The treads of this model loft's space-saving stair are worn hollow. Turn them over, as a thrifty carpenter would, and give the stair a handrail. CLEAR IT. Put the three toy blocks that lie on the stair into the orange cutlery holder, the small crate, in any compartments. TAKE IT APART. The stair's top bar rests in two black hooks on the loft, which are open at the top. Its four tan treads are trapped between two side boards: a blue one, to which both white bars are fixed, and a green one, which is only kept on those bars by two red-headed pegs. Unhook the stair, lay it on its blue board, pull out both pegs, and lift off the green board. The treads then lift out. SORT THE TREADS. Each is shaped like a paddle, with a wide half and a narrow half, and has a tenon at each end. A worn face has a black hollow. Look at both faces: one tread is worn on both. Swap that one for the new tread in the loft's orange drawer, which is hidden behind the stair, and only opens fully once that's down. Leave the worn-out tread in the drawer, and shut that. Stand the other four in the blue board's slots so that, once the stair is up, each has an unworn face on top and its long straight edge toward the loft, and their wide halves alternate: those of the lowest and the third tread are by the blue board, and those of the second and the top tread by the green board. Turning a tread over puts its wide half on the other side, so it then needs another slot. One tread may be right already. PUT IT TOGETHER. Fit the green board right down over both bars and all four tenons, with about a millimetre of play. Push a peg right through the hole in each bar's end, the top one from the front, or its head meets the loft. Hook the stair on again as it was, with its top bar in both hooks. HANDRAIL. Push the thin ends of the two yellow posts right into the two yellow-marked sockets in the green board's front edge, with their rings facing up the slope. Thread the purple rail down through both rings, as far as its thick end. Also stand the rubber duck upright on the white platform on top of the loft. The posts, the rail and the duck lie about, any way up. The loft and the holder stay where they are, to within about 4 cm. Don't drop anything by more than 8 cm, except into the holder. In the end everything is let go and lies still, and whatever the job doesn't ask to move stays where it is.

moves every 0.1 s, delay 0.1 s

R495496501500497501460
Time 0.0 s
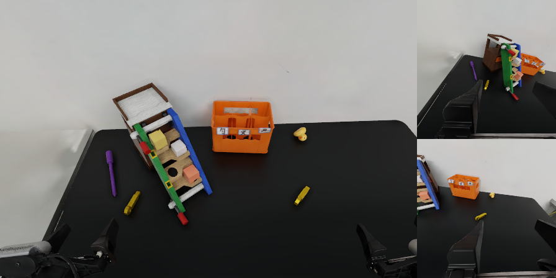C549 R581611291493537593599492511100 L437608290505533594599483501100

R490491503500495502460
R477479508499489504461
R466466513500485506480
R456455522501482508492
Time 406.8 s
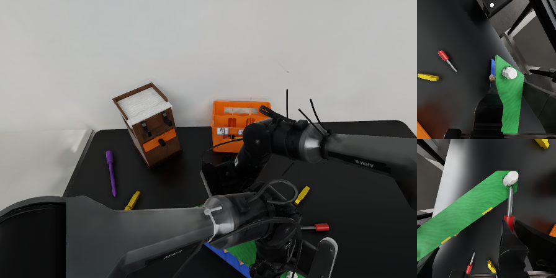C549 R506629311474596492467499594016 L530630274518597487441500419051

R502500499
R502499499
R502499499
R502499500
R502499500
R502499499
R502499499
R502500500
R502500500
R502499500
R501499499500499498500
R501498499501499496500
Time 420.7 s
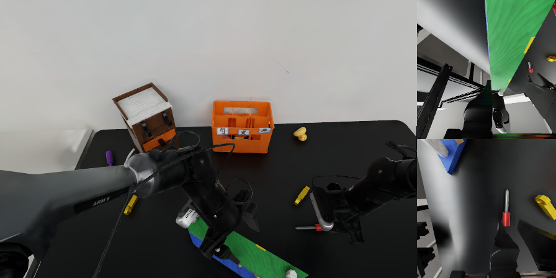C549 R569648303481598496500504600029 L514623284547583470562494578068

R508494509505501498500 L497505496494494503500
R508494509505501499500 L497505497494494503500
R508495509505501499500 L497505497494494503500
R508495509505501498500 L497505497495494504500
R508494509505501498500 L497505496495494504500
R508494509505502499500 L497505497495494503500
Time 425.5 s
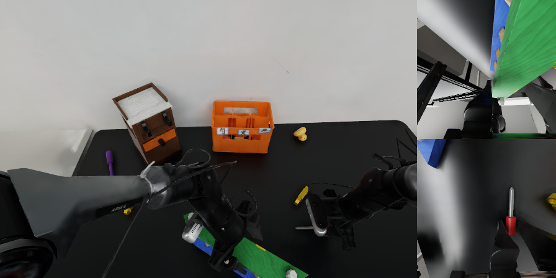C549 R569656303482598500502501600029 L517630281548583471554498584068

R507496509504500499500 L496505496495495503500
R507496508504500499500 L496505496495495503500
R507496508504500498500 L496505496495495504500
R506495508504500498500 L496505496495495504500
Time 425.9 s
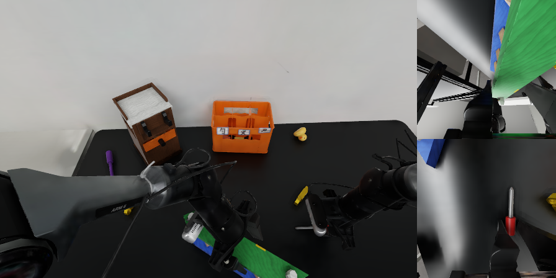C549 R569657303482598500502501600029 L517630281548583471554498584068

R506495508504501499500 L496505496495495503500
R507495509504501499500 L496505496495495503500
R507495509504500499500 L496505496495495503500
R507495508505500499500 L496505496495495504500
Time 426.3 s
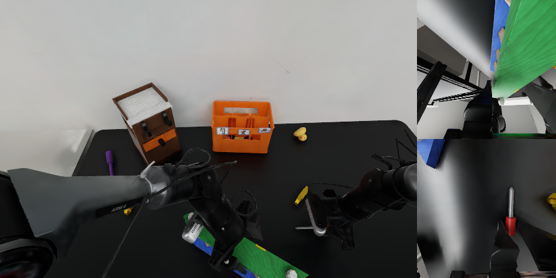C549 R569657303482598500502501600029 L517630281548583471554498584068

R506495508504500499500 L496505496495495504500
R507495508504500498500 L496505496495495503500
R507495508504501498500 L496505496495495503500
R507495509504501499500 L496505496495495503500
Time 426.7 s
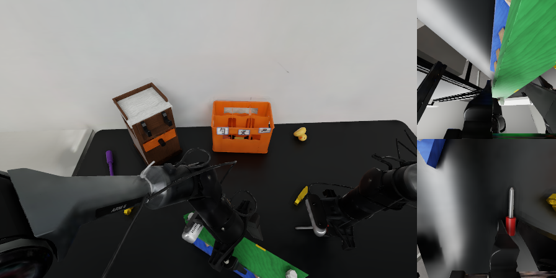C549 R569657303482598500502501600029 L517630281548583471554498584068

R507495509505500499500 L496505496495495504500
R507495509505500499495 L496505496495495504495
R507495508504500499495 L496505496495495503495
R507495509504501498490 L496505496495495503490
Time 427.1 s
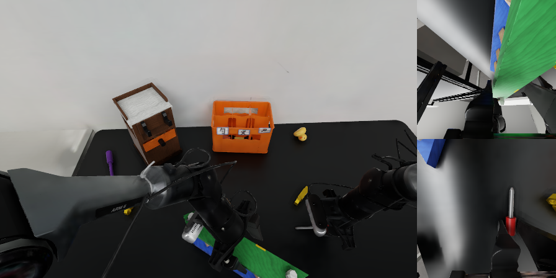C549 R569657303482598500502501600026 L517630281548583471554498584065

R507495509504501498490 L496505496495495503490
R507495509504501499490 L496505496495495504490
R507495509505500499491 L496505496495495504490
R506495509505500499492 L497504496495495503490
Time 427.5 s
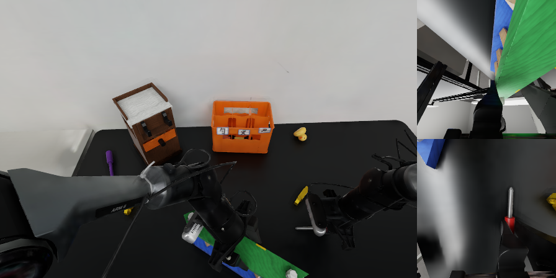C549 R569657303482598500503501600016 L517630281548583471554498584052

R506495508504500499495 L497505496495495503490
R507495508504500499495 L497504496495495503495
R507495508504501498505 L497505496495495503495
R507492509504500498500 L496505496495495503495
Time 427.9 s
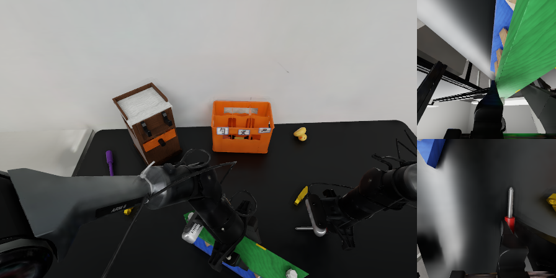C549 R569657303482598500502501600015 L517630281548583471554498584052

R507489509504501499500 L496505496495495503505
R505479507505499499500 L497504496495495503500
R502469505505497499500 L497504497495495503500
R497461498504494500500 L496505497495495503500
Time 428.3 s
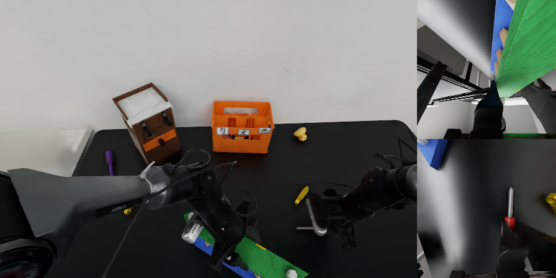C549 R569654303482598500502501600016 L517630281548583471554498584052

R492458491503490500500 L496505496495495503500
R492463491503490500500 L497505496495495503500
R492465487503488500500 L497504496495495503500
R493466483503487500500 L496504496495495503500
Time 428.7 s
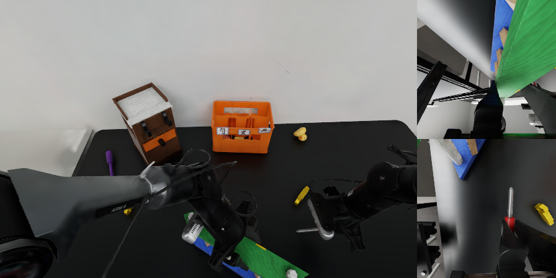C549 R565644298481598497492501600016 L517630281548583471554498584052

R492465479503486500500 L496505496495495503500
R494467474503486499500 L497505497495495503500
R497471473502487498500 L497505496495495503500
R500476475502489498500 L496505496495495503500
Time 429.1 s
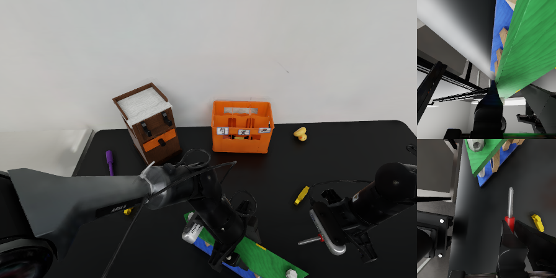C549 R560634290480598494476501597016 L517630281548583471554498584052

R502481483503492498500 L496505496495495503500
R502486487503494498500 L497505496495495503500
R501489490504495498500 L496505497495495503500
R501491491504496498500 L496504496495495503500
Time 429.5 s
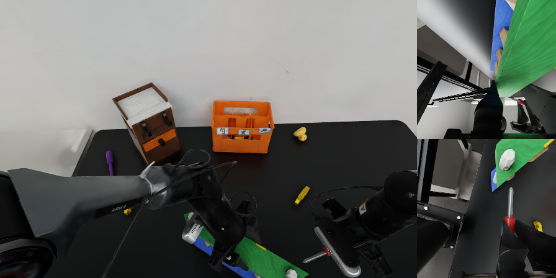C549 R559629282481598491466502594016 L517630281548583471554498584052

R501492494504497499500 L497504496495495503500
R503493498504499499500 L496505497495495503500
R501495501504500499500 L496505497495495503500
R500497502504500499500 L497504496495495503500
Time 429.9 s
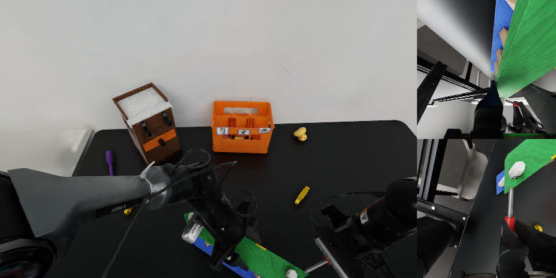C549 R557628279482598490462503593016 L517630281548583471554498584052

R498498502504501499500 L497504496495495503500
R500497504505501499500 L496505497495495503500
R500497506505501500500 L496505497495495503500
R500497508505501500500 L497504496495495503500
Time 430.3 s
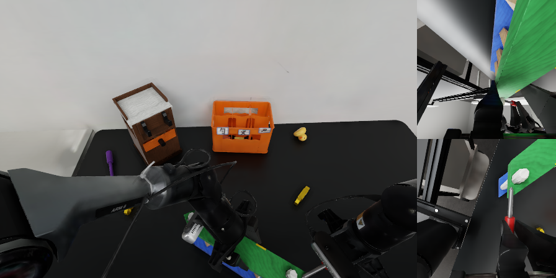C549 R556628276483598489462504592016 L517630281548583471554498584052

R501497509506501500500 L497504496495495503500
R503497509506501500500 L496505496495495503500
R503497510506501500500 L496505497495495503500
R504497509505501500500 L497505496495495503500
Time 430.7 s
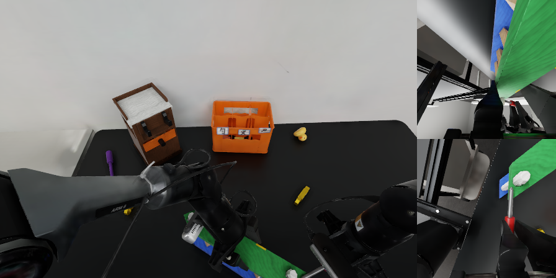C549 R555628276484598488461505592016 L517630281548583471554498584052

R504497509505501500500 L497505496495495503500
R504497510506501500500 L496504496495495503500
R504497510506501500500 L496504496495495503500
R504497510506501500500 L497505496495495503500
R504497510505501500500 L497505497495495503500
R503497510505501500500 L496505496495495503500
R503497510506501500500 L496504496495495503500
R504497510506501500500 L496505496495495503500
R504497510506501500500 L496505497495495503500
R504497511505501501500 L497505497495495503500
R503497512506501501500 L497504496495495503500
R503497515506501502500 L496504496495495503500
R503497517507501503500 L496505497495495503500
R502497519507501504500 L497505496495495503500
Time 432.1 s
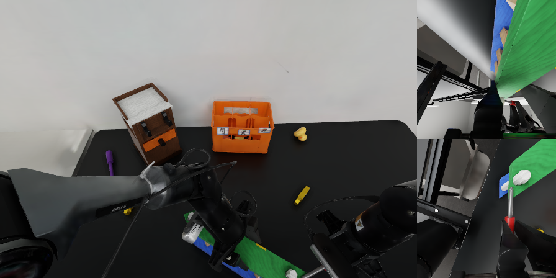C549 R555628276483598489460504592016 L517630281548583471554498584052

R501496520507501505500 L497504496495495503500
R501496518506502505500 L496504497495495503500
R501496517506502504500 L496505496495495503500
R502495515506502502500 L496505496495495503500
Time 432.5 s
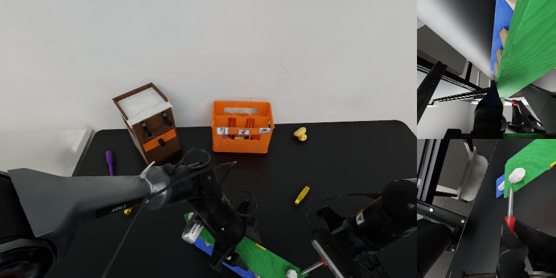C549 R555629278479597489460501592016 L517630281548583471554498584052

R502495514506502501500 L497505497495495503500
R502495513506502501500 L496505496495495503500
R502495513506502501500 L496504496495495503500
R502495513506502501500 L497504497495495503500
